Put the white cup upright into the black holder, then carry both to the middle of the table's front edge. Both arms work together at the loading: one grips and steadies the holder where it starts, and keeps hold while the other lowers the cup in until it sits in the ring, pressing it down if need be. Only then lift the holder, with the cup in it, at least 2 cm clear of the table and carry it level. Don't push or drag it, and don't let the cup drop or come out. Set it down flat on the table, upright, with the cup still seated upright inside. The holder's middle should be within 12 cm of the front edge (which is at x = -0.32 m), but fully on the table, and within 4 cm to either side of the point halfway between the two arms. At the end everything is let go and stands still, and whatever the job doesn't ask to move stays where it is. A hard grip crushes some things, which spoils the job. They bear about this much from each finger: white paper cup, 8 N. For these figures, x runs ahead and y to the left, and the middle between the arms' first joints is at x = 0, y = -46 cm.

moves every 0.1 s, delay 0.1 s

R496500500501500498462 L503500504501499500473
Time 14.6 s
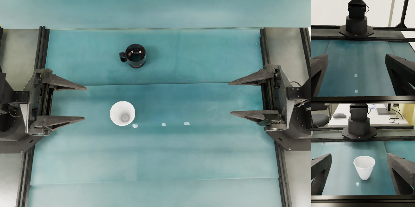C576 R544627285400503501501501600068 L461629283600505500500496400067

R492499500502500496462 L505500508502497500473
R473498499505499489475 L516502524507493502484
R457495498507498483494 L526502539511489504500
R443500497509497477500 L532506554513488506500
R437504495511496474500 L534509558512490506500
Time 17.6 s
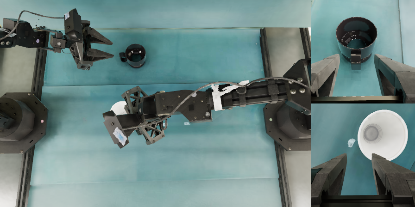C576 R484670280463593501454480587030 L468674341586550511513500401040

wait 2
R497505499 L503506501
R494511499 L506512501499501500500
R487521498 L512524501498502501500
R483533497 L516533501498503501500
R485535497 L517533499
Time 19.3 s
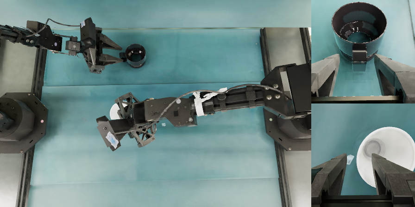C576 R478682279463593501454480587030 L474688343586551509511499401040

R500502500500500500475 L501501498500500500460
R500500500500500500487 L500501500500500500475
L499501500500500500485
L499501500500500500485
L499500500500500500485
R500497500
R500493500
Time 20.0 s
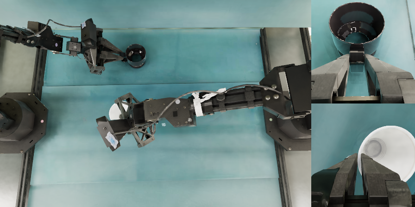C576 R478682279463593501454480587004 L474688343586551508510499401016

R501477505
R502462509
R505451528
R508444548
R512455566
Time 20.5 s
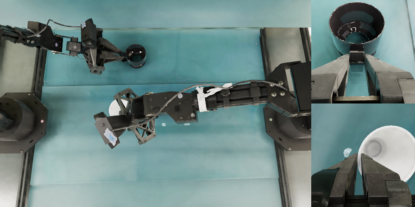C576 R479673282465594501452481586004 L474688343586551508510499401016

R514465574
R515478574
R515484571
R515488571
R515489570
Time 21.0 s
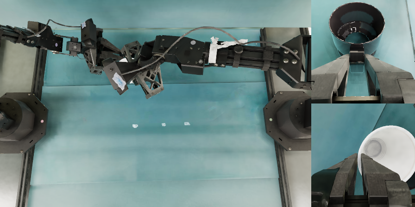C576 R485665312464593501453481586004 L474688342586551508510499400016

R514490563
R512495556
R509499538
R506500524
R502500511
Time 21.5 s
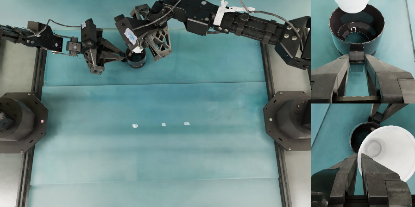C576 R490662337463593501454481587004 L474688342586551508510499400016

R500500504
R500500502
hold
hold
hold
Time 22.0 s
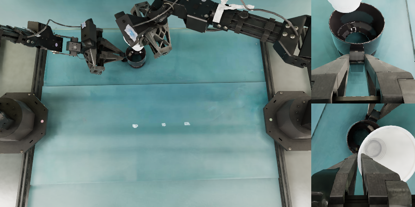C576 R489662338463593501454481587004 L474688342586551508510499400016

R501499502
R501500502
hold
hold
hold
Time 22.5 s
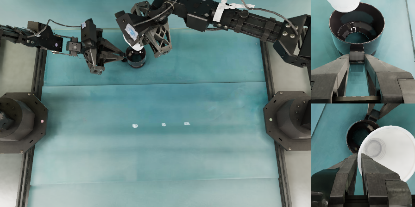C576 R490662338462593500454481587004 L474688342586551508510499400016

hold
R499501498
R499503497
R496513492500500499500
R494523488
R495532486500500497500
R496534485499499497500
R498528488
R500523492
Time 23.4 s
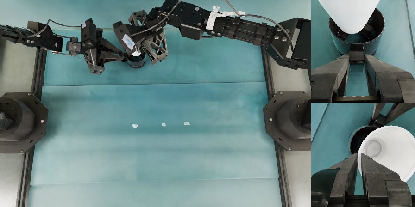C576 R488670336463593501454481587004 L474688342586550508510499400016

R501517494
R501513495
R501512494
R502513494
R501511494
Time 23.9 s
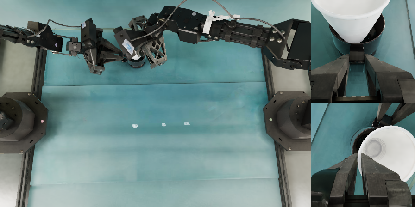C576 R487675336463593501454481587004 L474688342586551508510499400016

R502511494
R502510494
R502509494
R501507494
R502507495
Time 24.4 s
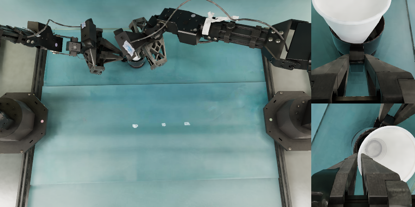C576 R487677335463593500454481587004 L474688342586550508510499401016

R502507495
R502506495
R501504496
R501502497
R500501498
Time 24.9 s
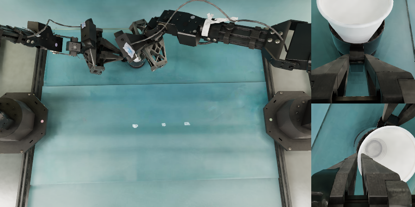C576 R488678335464593500454482587004 L474688342586550508510499401016

hold
hold
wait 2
R500500500501500500520
R501499500501501500520
R503489499500500500513
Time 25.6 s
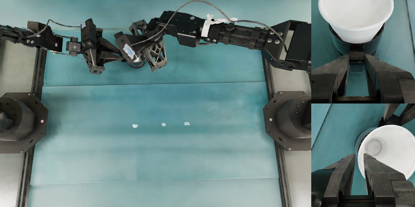C576 R488679334465594500453482586016 L474688342586550508510499401016

R506480499
R512468497
R515457497
R525455493
R534456491
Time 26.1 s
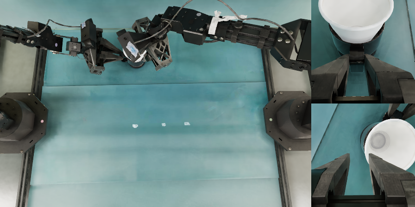C576 R492671332466594499452483586023 L474688342586551508510499401016

R535463490 L501496500
R532469492 L500491500
R522480496 L501479500
R515487499 L501468500
R508493502 L503470493
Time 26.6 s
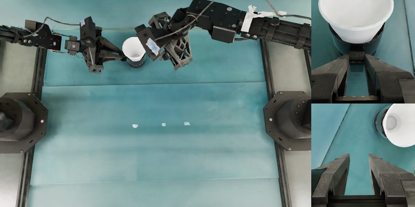C576 R503660327465594499452483586023 L474686342585551508510498401016

R505494503 L504476485
R504495504 L508487463501503499490
R503495504 L511493445500505499490
R503495504 L514497434500506499490
R502496503 L514498430499505500490
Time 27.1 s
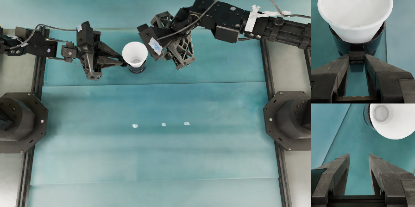C576 R505659327465594500452483586023 L476677330586551507508500400016

R501498502 L513499430499504500490
L512499430499504500490
L511500430499504500490
L511500430498504500490
L511500430498504500490
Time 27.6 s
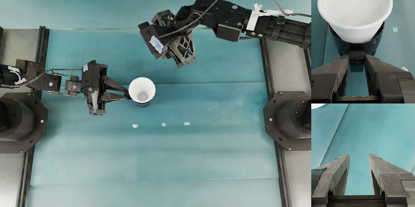C576 R505658328465594500453482586023 L481677303586551501501501400016

L510501431498504500490
L510501431498503500490
L512501431498503500490
L515499430498503500490
L516498430498503499490
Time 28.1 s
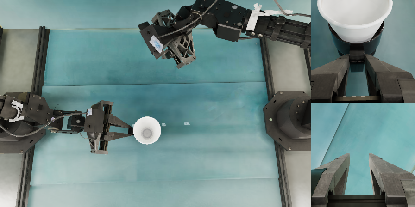C576 R505658328465594500453482586023 L485678273586551495493501400016

L515498429498503499490
L515497428498504499490
L515497430498504499490
L515496432498504499490
L513497444499503498490
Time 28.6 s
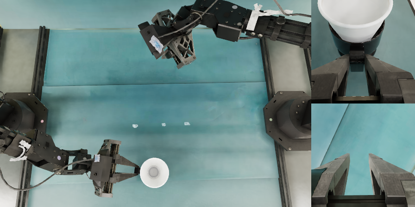C576 R505658328465594500453482586023 L491678241585552489487500401016

L511497453499502498490
L508505470
L506511481
L505516489
L504517491
